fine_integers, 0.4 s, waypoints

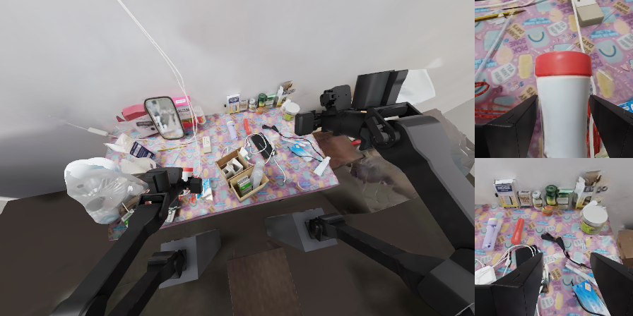R 353 -273 289, 78 3 -63, 3 -100 0, 41. L 310 220 62, 66 -18 -73, -27 -96 0, 43. Camera 87 28 631, 43 -8 -90, -20 -98 -1
35270,-27301,28878,-28199,-446,-13517,4089,31042,21986,6193,28073,-3885,11104,4334

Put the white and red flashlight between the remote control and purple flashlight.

35222,-27390,28888,-28216,-391,-13518,4170,31474,22104,7993,27238,-3810,12667,0
